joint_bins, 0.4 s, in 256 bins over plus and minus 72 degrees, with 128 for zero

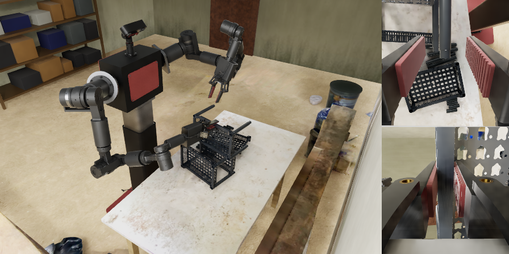R joints -78 92 115 -107 88 80 29, 479 -9 345, 18 98 -13, -2 -13 -99, 15. L joints -5 73 -59 -72 -94 121 13, 390 127 402, -21 -23 -95, -97 18 17, 44. Camera 1064 -1096 1165, -46 68 -56, 83 56 0

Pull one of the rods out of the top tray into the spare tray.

129 129 127 129 127 127 127 0 128 128 128 128 128 128 128 137
